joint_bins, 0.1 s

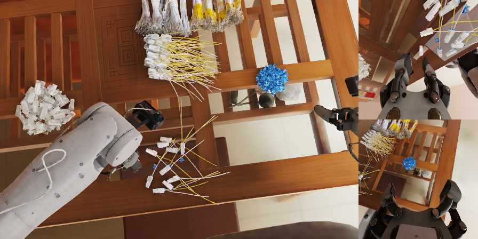R joints -87 -73 113 -117 -57 -25 65, 454 -346 157, 78 22 -58, 26 -96 -1, 121. L joints 33 -58 -23 -93 33 3 -87, 390 141 48, 1 -1 -100, -75 -66 0, 22. Camera 193 41 979, 29 -3 -96, -12 -99 0

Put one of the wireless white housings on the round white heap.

128 128 128 128 128 128 128 255 120 129 139 128 122 132 133 47
